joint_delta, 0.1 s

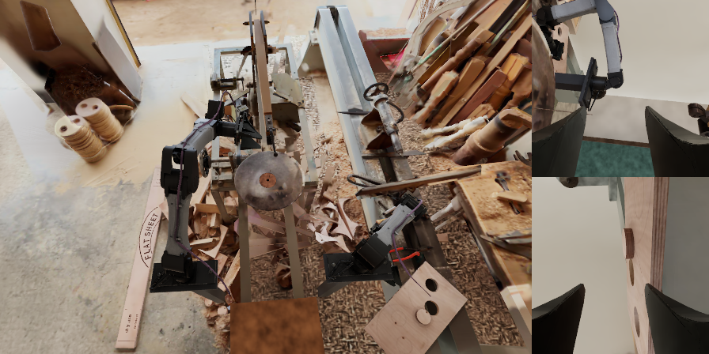R joints -50 193 84 -59 60 -101, -41 -505 -161, -98 -18 -11, 11 3 -99, 56. L joints -13 137 109 -24 82 -40, 432 25 232, -14 -98 -10, 1 -11 99, 56. Camera -182 10 1052, 49 -1 -87, -5 -100 -2

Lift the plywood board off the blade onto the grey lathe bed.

R509486483505471511499 L500500500500500500499
